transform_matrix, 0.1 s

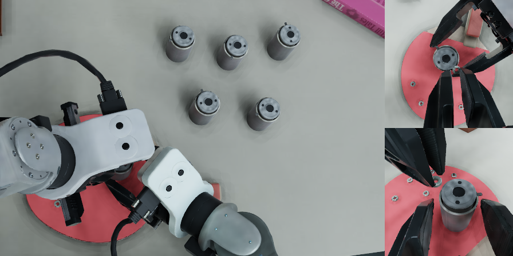R 277 -42 46, 60 69 -40, 76 -66 -1, 45. L 266 -26 90, 11 -48 -87, -97 -23 1, 7. Camera 147 -3 733, 24 -17 -96, -6 -98 16
right matrix: 0.268 0.755 0.598 0.277 0.302 -0.655 0.692 -0.042 0.915 -0.005 -0.404 0.046; gripper: 0.045
left matrix: 0.203 -0.973 0.108 0.266 -0.845 -0.229 -0.483 -0.026 0.495 0.007 -0.869 0.090; gripper: 0.007

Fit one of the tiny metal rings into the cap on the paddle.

right matrix: 0.268 0.755 0.598 0.277 0.302 -0.656 0.692 -0.042 0.915 -0.005 -0.404 0.046
left matrix: 0.206 -0.971 0.118 0.271 -0.843 -0.238 -0.483 -0.031 0.497 0.000 -0.868 0.087; gripper: 0.003
